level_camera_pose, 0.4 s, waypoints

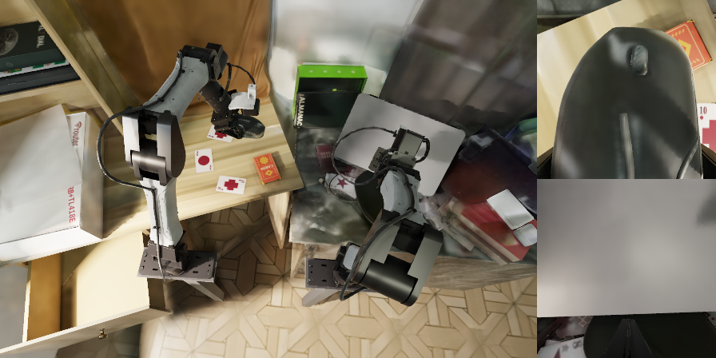R 362 743 445, 33 73 60, 88 -1 -47, 0. L -76 701 538, 44 89 -7, -10 -2 -99, 71. Camera 848, 1 89 46, 100 -1 0
R590686361533573560588499453000 L481675384544589493490498401071

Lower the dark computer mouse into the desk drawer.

L465675372541590511534495406060
